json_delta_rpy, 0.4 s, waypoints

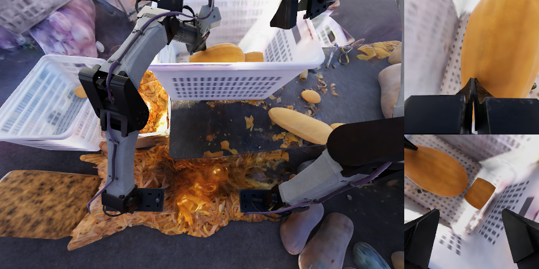R 511 -229 330, 74 43 -52, 55 -83 10, 87. L 590 -4 168, 43 -73 -52, -90 -30 -32, 0. Camera 74 1 564, 32 0 -95, 1 -100 0

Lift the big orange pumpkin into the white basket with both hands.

{"right": {"position": {"x": -10.3, "y": -36.6, "z": -5.7}, "rotation": {"roll": -1.6, "pitch": 3.0, "yaw": -8.6}, "grip": 0.99}, "left": {"position": {"x": 0.9, "y": -4.9, "z": -24.1}, "rotation": {"roll": 1.7, "pitch": 3.3, "yaw": 1.6}}}
